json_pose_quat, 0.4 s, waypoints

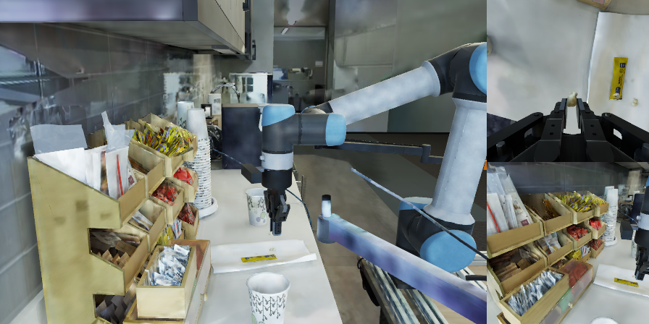R 406 138 144, 0 0 -100, 32 -95 0, 13. Camera 432 1108 542, 6 -97 -23, -100 -6 0
{"arm": {"position": [0.406, 0.138, 0.144], "rotation": [0.001, 0.987, 0.161, 0.000], "gripper": 0.013}}

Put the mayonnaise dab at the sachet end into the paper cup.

{"arm": {"position": [0.424, 0.347, 0.150], "rotation": [0.000, 0.987, 0.162, -0.001]}}
